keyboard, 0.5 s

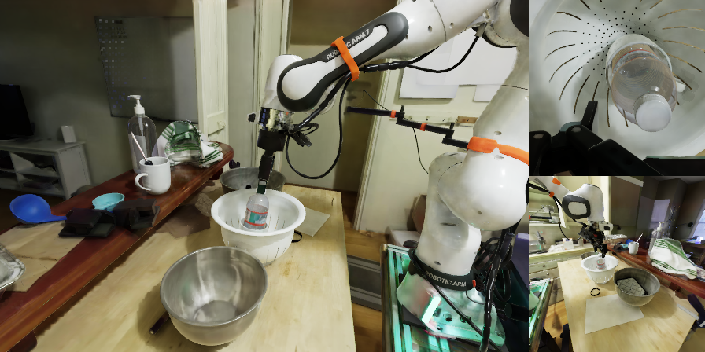R 6 300 652, -15 98 -14, -8 -15 -99, 88. Camera 512, 2 37 93, 100 -4 0

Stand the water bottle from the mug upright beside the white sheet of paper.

> x40
